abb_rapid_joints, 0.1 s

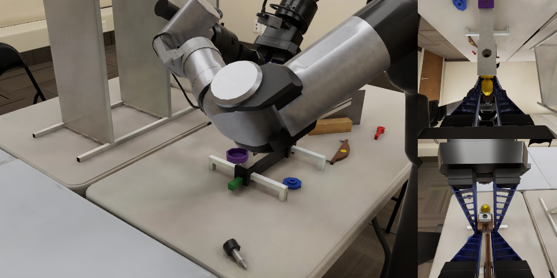R joints -82 -55 69 -101 -109 45 -126, 381 53 265, 1 74 -67, 100 0 1, 20. L joints -39 52 -17 -98 110 74 -31, 381 56 297, 0 -85 -53, 100 0 0, 30. Camera -206 912 640, 58 -68 -45, -76 -65 0
T_ROB_R: MoveAbsJ [-81.6,-55.1,69.3,-100.9,-109.4,45.2,-126.5], vmax, fine, tool0;
T_ROB_R: g_MoveTo 19.9;
T_ROB_L: MoveAbsJ [-38.6,51.8,-16.6,-97.5,110.1,73.7,-30.5], vmax, fine, tool0;
T_ROB_L: g_MoveTo 30.5;

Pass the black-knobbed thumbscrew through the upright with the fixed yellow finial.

T_ROB_R: g_MoveTo 0.0;
T_ROB_L: MoveAbsJ [-38.6,52.1,-16.6,-97.6,109.8,73.8,-30.4], vmax, fine, tool0;
T_ROB_L: g_MoveTo 30.7;
